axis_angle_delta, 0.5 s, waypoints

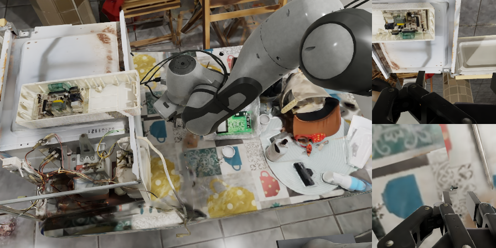R 499 -40 36, 1 0 -100, -20 -98 0, 28. L 352 402 582, 49 -2 -87, 0 100 -2, 89. Camera 65 10 904, 45 -8 -89, -9 -100 4

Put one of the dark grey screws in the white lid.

right position: 0.7 -0.1 -1.7; rotation: 0.00 0.01 -1.00 39.4
left gripper: 8.9
